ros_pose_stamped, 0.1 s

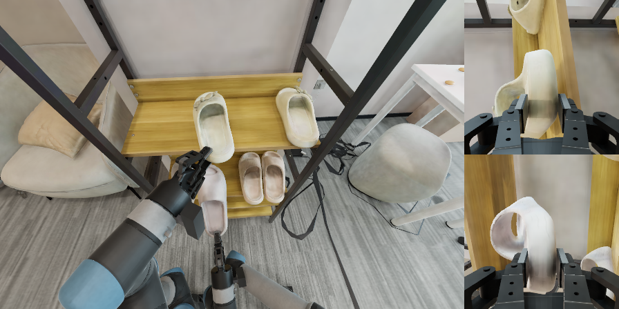R 273 65 567, 93 7 36, 36 3 -93, 25. L 392 66 903, 85 -50 -17, -16 7 -98, 29. Camera 160 16 1246, 57 -4 -82, -7 -100 0
right_pose: {position: {x: 0.2728, y: 0.0646, z: 0.5672}, orientation: {x: -0.416, y: 0.386, z: -0.558, w: 0.605}}
right_gripper: {position: 0.0248}
left_pose: {position: {x: 0.3919, y: 0.0655, z: 0.9034}, orientation: {x: -0.388, y: 0.661, z: -0.560, w: 0.315}}
left_gripper: {position: 0.0289}

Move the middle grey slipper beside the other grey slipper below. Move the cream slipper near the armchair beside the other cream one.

right_pose: {position: {x: 0.3095, y: 0.0743, z: 0.5471}, orientation: {x: -0.486, y: 0.447, z: -0.510, w: 0.550}}
right_gripper: {position: 0.0003}
left_pose: {position: {x: 0.3943, y: -0.0030, z: 0.9013}, orientation: {x: -0.361, y: 0.679, z: -0.572, w: 0.286}}
left_gripper: {position: 0.0000}
